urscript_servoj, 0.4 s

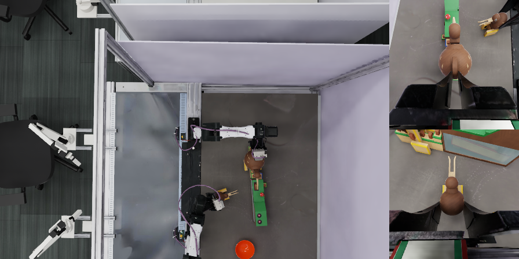R joints 80 70 24 -2 50 39, 156 -74 58, 81 30 -50, 35 -94 0, 54. L joints 1 103 88 -70 56 84, 354 195 169, 7 -83 -55, -100 -8 0, 13. Camera 56 289 2009, -3 2 -100, 100 1 -3
servoj([1.3975, 1.2132, 0.4119, -0.0359, 0.8668, 0.6848]) # right
rq_move(101) # right
servoj([0.0210, 1.7922, 1.5435, -1.2160, 0.9807, 1.4637]) # left
rq_move(218) # left

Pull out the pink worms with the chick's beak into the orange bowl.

servoj([1.2427, 1.0267, 0.4769, -0.2437, 0.8266, 0.6288]) # right
rq_move(219) # right
servoj([-0.0876, 1.7844, 1.6360, -1.2313, 0.7914, 1.3294]) # left
rq_move(255) # left
